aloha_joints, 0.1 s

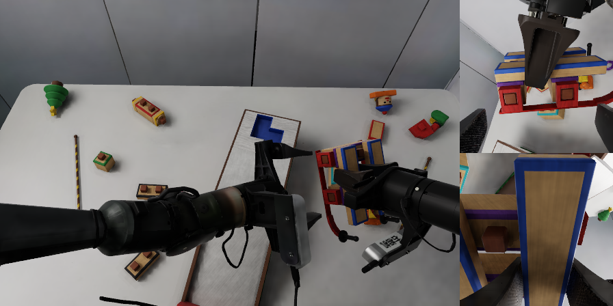R joints 2 58 -24 72 31 108, 258 -188 197, 65 52 -56, -44 85 29, 31. L joints -60 97 -47 7 -28 34, 235 -114 204, 44 -84 -32, -78 -18 -60, 93. Camera -35 5 665, 58 1 -81, 1 -100 0
[-1.039, 1.690, -0.821, 0.115, -0.489, 0.594, 0.99, 0.040, 1.017, -0.424, 1.260, 0.546, 1.892, 0.33]

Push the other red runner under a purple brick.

[-1.041, 1.688, -0.809, 0.104, -0.498, 0.605, 1.00, 0.055, 1.011, -0.423, 1.256, 0.537, 1.907, 0.19]
